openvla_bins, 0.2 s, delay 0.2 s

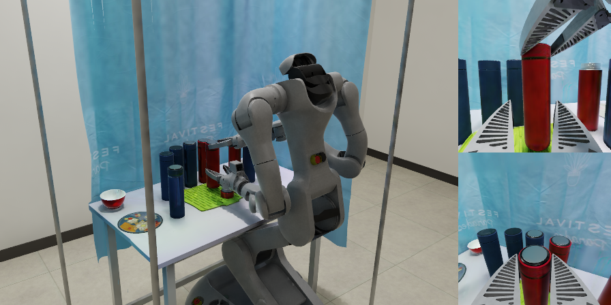R -65 -37 2039, -84 18 51, 44 -31 84, 61. L -60 78 2048, -52 -29 80, 85 -17 49, 81. Camera 897, 0 -94 -34

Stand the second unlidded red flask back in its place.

128 128 128 128 128 128 43 129 129 127 128 128 128 35
